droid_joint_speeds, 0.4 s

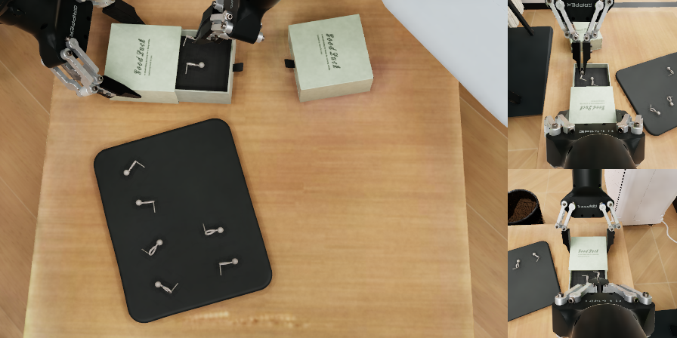R joints 40 86 -99 49 78 -18 -56, 630 102 523, 1 50 -87, 100 -1 0, 5. L joints -30 -51 79 -55 -49 4 73, 614 172 491, -1 -57 -82, -100 2 0, 78. Camera 303 2 1160, 28 6 -96, 6 -100 -4

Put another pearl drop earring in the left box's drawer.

[-0.12, -0.05, 0.19, -0.01, -0.21, -0.06, 0.02, 1.00, 0.00, 0.00, 0.00, 0.00, 0.00, 0.00, 0.00, 0.30]
